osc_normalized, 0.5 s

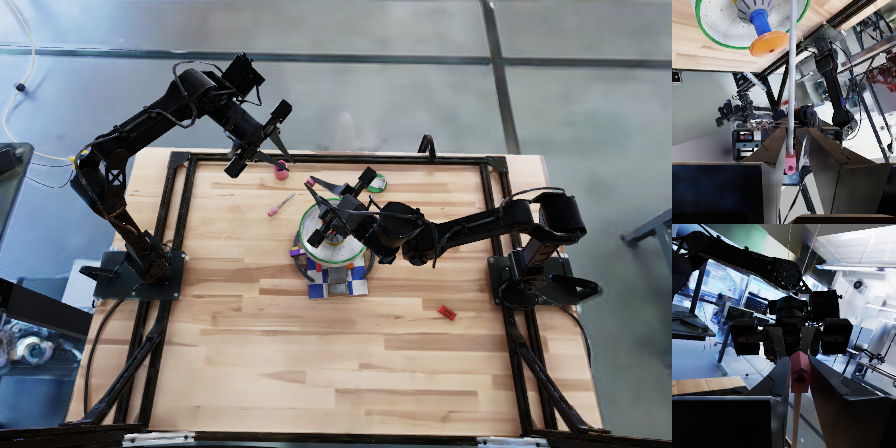R 80 51 359, 61 77 16, 71 -63 33, 12. L 145 106 329, -50 -77 -40, 70 -63 35, 15. Camera -314 6 1024, 42 0 -91, 1 -100 1

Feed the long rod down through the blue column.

[-0.005, -0.094, 0.109, -0.067, 0.296, -0.013, 1.00, -0.041, 0.072, 0.012, -0.025, -0.297, 0.036, 0.64]
